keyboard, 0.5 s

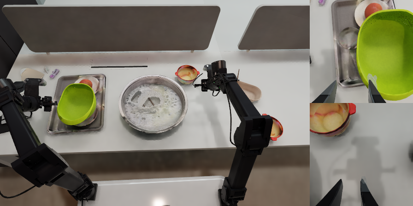R 289 777 598, -2 85 53, 100 -1 5, 26. L -459 688 431, 2 82 57, 100 0 -3, 43. Camera 915, 1 84 54, 100 -2 0

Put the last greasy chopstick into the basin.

R> d68 f11 w21 e8
